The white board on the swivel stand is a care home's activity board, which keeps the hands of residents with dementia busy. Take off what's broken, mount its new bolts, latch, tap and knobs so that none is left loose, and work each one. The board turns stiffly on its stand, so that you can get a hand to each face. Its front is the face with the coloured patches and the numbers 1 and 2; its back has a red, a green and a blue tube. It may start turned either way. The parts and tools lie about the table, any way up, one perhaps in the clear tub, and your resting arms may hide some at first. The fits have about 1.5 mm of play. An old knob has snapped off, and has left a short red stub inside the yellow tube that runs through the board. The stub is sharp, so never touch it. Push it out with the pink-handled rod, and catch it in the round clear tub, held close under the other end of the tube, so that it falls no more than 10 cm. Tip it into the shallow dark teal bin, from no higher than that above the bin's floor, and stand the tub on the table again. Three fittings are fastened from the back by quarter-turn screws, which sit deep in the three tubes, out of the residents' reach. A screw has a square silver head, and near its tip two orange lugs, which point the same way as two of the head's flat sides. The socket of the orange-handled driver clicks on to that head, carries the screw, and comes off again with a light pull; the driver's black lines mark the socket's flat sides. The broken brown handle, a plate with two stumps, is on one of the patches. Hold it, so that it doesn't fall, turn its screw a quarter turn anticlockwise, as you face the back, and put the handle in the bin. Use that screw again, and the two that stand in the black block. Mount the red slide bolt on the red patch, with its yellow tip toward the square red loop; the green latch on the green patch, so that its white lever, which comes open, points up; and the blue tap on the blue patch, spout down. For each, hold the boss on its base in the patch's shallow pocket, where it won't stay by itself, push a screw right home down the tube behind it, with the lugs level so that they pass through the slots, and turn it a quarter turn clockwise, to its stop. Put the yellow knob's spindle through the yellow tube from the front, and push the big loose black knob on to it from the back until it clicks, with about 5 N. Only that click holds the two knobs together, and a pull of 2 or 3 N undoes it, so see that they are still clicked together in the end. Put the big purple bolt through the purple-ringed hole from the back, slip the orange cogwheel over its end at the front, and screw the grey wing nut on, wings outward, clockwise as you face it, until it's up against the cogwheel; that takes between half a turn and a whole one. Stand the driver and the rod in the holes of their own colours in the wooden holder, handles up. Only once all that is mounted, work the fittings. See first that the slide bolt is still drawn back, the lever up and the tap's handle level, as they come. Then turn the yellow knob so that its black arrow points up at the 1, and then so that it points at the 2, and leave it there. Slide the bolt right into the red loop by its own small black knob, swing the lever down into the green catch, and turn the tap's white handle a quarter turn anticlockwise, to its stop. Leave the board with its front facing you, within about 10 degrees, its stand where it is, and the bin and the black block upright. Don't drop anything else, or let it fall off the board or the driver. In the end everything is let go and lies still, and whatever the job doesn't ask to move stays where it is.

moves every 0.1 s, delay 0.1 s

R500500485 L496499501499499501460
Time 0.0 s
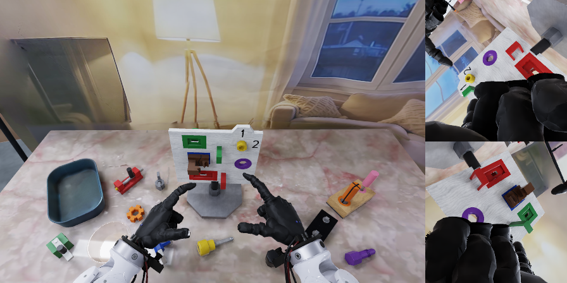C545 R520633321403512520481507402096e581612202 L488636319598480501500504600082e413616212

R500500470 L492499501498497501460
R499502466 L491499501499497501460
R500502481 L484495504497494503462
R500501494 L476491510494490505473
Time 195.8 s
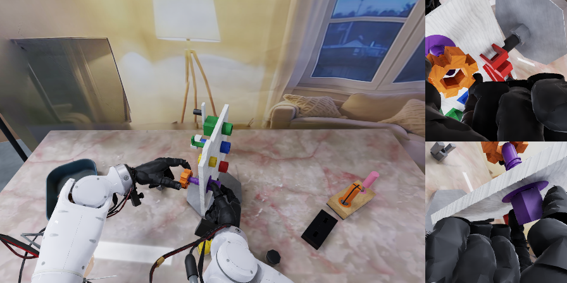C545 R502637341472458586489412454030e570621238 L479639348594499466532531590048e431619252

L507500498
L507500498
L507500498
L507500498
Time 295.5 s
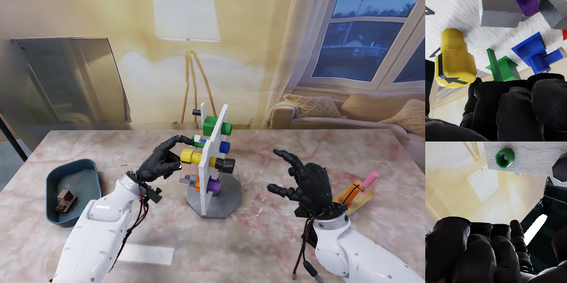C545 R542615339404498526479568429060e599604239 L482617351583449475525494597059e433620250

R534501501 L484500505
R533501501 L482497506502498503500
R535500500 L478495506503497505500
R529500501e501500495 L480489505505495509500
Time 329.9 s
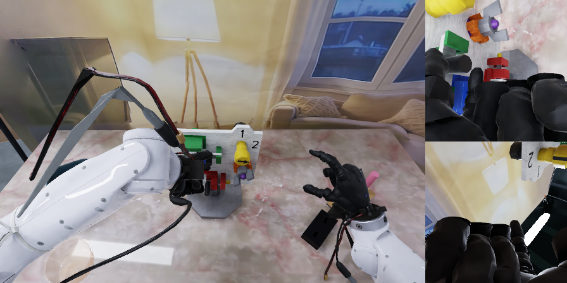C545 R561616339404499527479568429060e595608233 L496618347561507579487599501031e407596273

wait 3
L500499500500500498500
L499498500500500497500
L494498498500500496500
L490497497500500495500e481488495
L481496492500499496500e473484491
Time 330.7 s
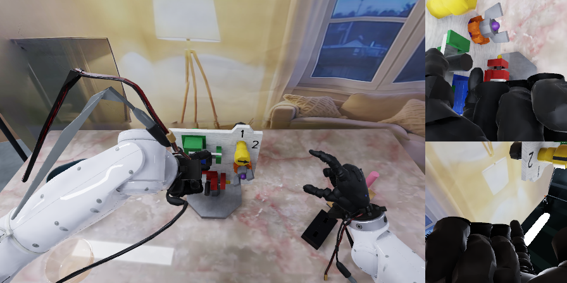C545 R561616339404499527479568429060e595608233 L495617347562504579493600500031e403595271

L474494488501498499500
L472494481501495499500
L472495477501493498500
L483497484500496499500e481488487
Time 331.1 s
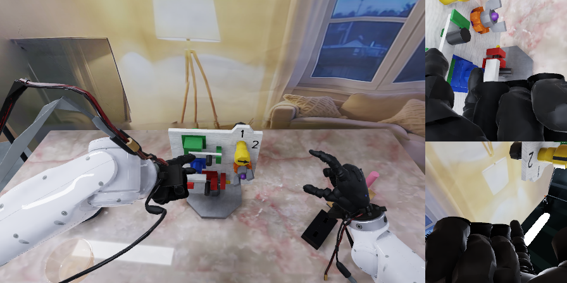C545 R561616339404499527479568429060e595608233 L483615340556503583495600500031e393590265

L490506487500492499500e489493492
L492512486501487499500
L497524486500486498500
L503529492499488498500
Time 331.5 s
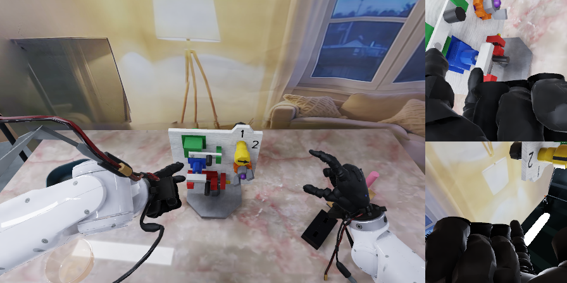C545 R561616339404499527479568429060e595608233 L480620337540500592496600502031e392591262

L506528495499490498500
L506522497499492499500e509507505
L507518498499494499500e508503507
L506512501500496500500
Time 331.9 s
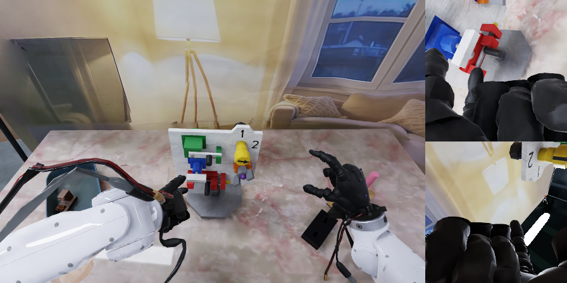C545 R561616339404499527479568429060e595608233 L482628336530500595498600500031e395595262

L505510501500497500500
L504508501500497499500
L503506500
L503505500500498500500
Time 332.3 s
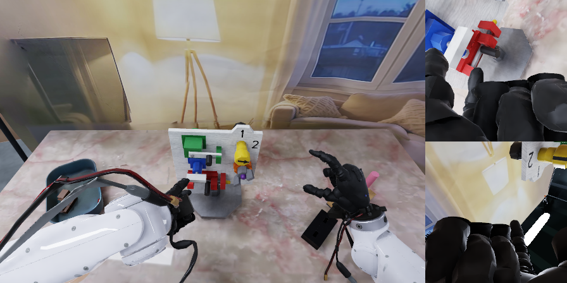C545 R561616339404499527479568429060e595608233 L483631336526500597498600500031e398597264

L504505501e504497508
L506506501500498499500e504496509
L505503502
L503501501
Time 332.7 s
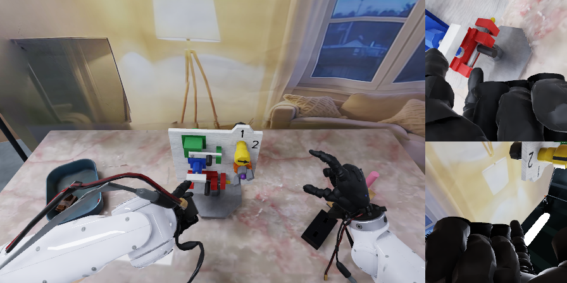C545 R561616339404499527479568429060e595608233 L484633336523501597499600500031e399597265

hold
hold
hold
hold
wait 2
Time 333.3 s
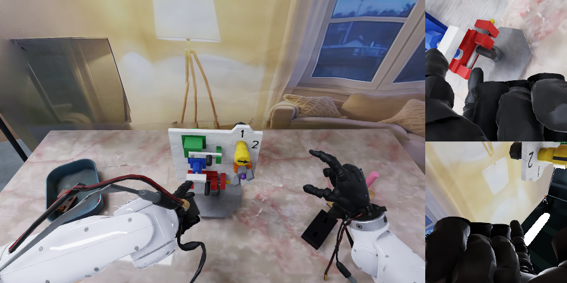C545 R561616339404499527479568429060e595608233 L485633337523500597499600500031e400597266

hold
L501499504500499501500
L501498507
L502496511501498500500
L502497513
L502497512e504494511
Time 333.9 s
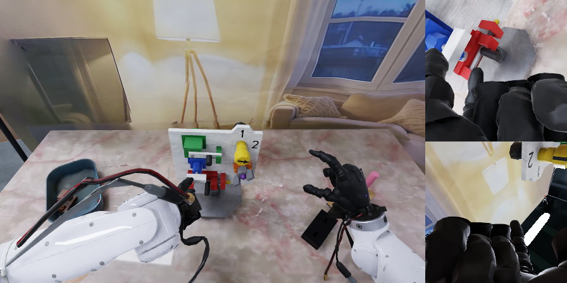C545 R561616339404499527479568429060e595608233 L485632341521500598499600501031e401596268

L502498510e502492511
L502498508
L501499507500499501500
L502499507
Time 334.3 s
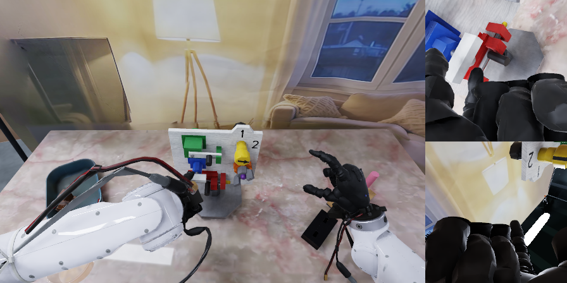C545 R561616339404499527479568429060e595608233 L486632344521499598498600501031e402595271

L502499506
L502499505e500492508
L501499503e499492507
L500499502
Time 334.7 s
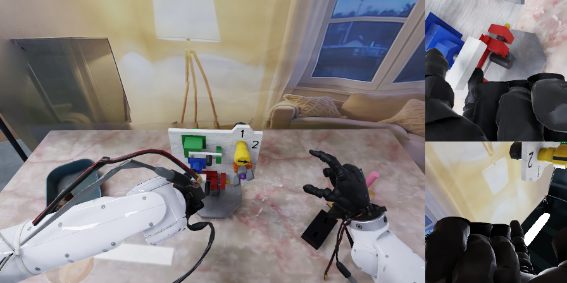C545 R561616339404499527479568429060e595608233 L487632346521499598498600501031e403594273

hold
hold
hold
L500500500500500500467
L500500500500500500467
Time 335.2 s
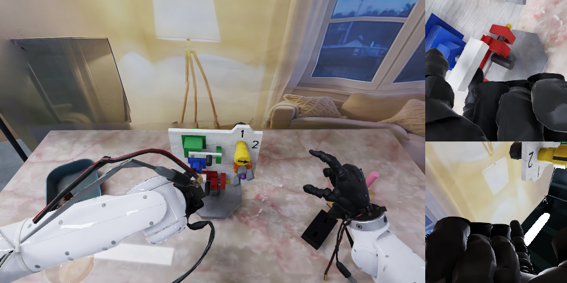C545 R561616339404499527479568429060e595608233 L486632346520499598498600501008e403593273

L500500499500500500493
L501500499500500499495
L500500500500500499495
L500500500500500500495
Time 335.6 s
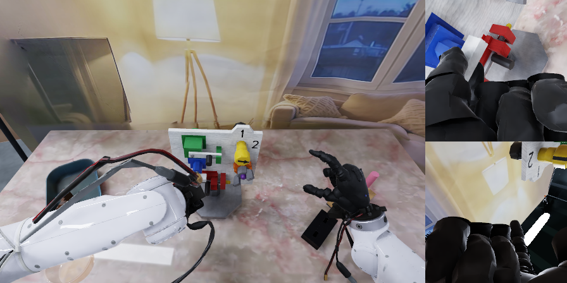C545 R561616339404499527479568429060e595608233 L486632346520499598498600501008e403593273

hold
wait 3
L500500500500500498495
L500500500500500496495
L500500500500500491495
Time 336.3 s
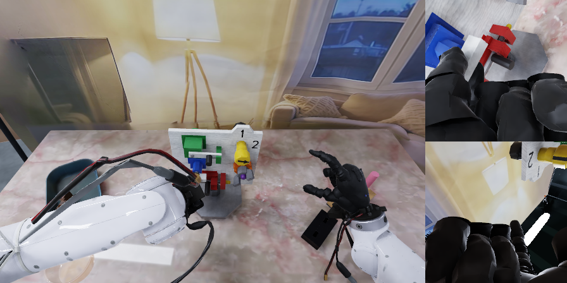C545 R561616339404499527479568429060e595608233 L486632346520499598502600501008e401593271

L500500500500500487495
L499500500500500483495
L499500499500500481495
L499500500500500481495
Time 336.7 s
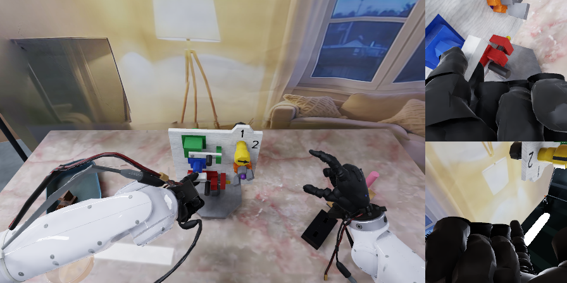C545 R561616339404499527479568429060e595608233 L487632346520494598526597500008e397594266

L499501500499500481495
L499501500499500481495
L498501500500500482495
L498501500500500482495
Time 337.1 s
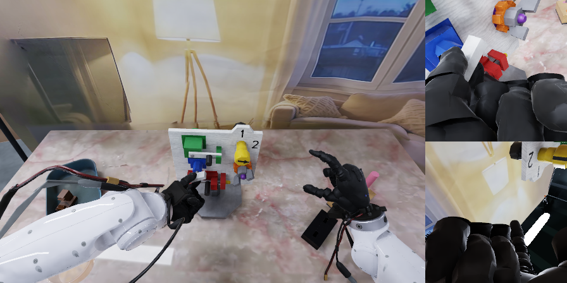C545 R561616339404499527479568429060e595608233 L487632346518491598548588499008e393595260

L499500500499500481495
L499500500499500481495
L498500500500500481495
L498500500500499481495
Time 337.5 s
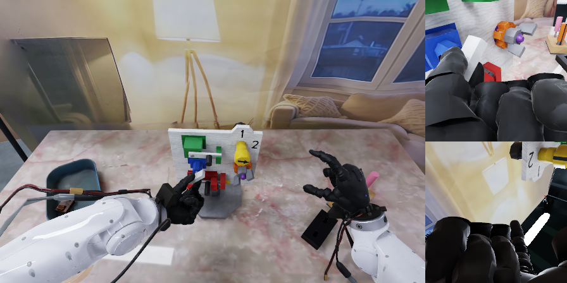C545 R561616339404499527479568429060e595608233 L487633346516488598570572498008e392597255

L498500501500499481495
L498500501500499481495
L498500502500500481495
L498499502500500480495
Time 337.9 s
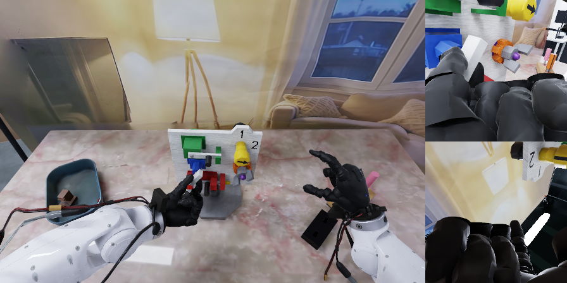C545 R561616339404499527479568429060e595608233 L487633345512485598586551497008e393600251

L498499502500499480495
L498499502500499481495
L498499502500499481495
L498499502500499480495
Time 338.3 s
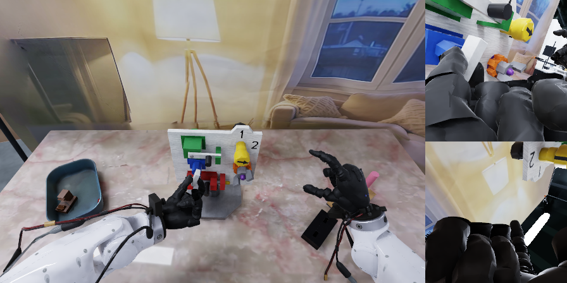C545 R561616339404499527479568429060e595608233 L488633345508483598597526496008e397605249

L498499502500499480495
L497499502500499483495
L497498502500499485495
L497498502500499489495
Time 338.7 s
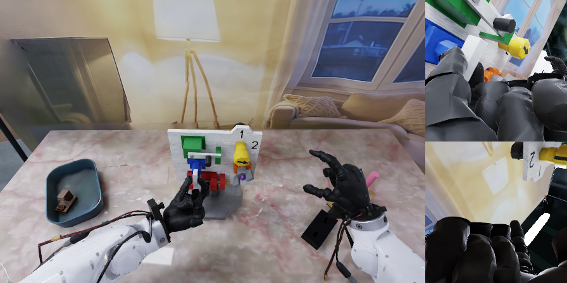C545 R561616339404499527479568429060e595608233 L488633345504483598600502496008e402609249

L497498502500499492495
L497498502500499495495
L497498502
L497498502
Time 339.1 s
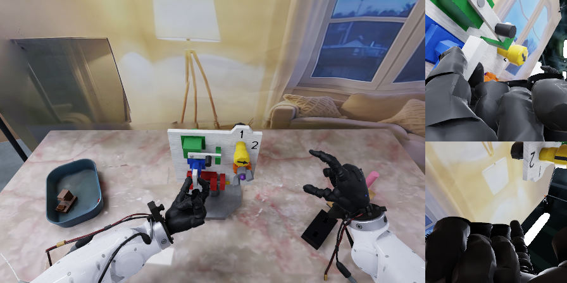C545 R561616339404499527479568429060e595608233 L488633345503483598600496496008e404610249

L496498502
L496498502
L497498502
L497498502
L497498502
L497498502501499499525
L497498502501499499525
L497498502500499500517
hold
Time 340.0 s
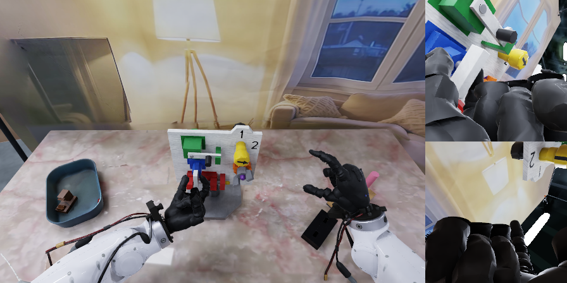C545 R561616339404499527479568429060e595608233 L487633346502482598600495497027e404610249

hold
hold
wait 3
L500500499500500502500
L500500499500500503500
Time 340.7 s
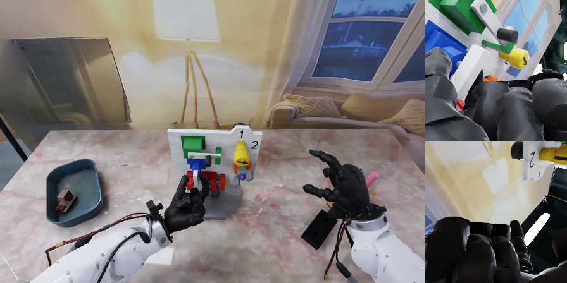C545 R561616339404499527479568429060e595608233 L487633346502482598600496497028e403610248

L500500494500500504500
L500500490500500504500
L497501482500500503500
L493501477
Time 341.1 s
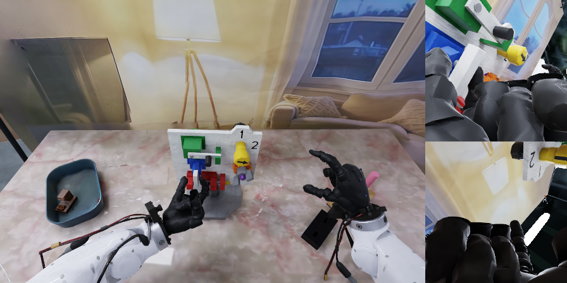C545 R561616339404499527479568429060e595608233 L486632342503482598600501498028e400608246

L482502477
L473501480
L465501489
L463500496
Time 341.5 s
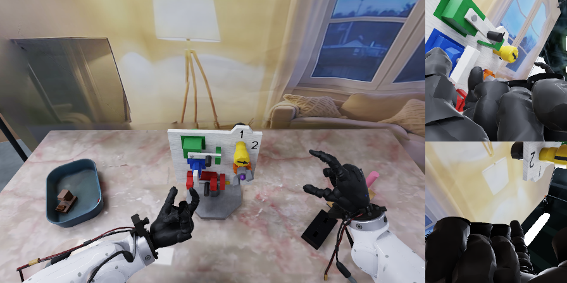C545 R561616339404499527479568429060e595608233 L475633335503482598600501497028e393603241

L465500500
L465501500
L463502501
L464502502
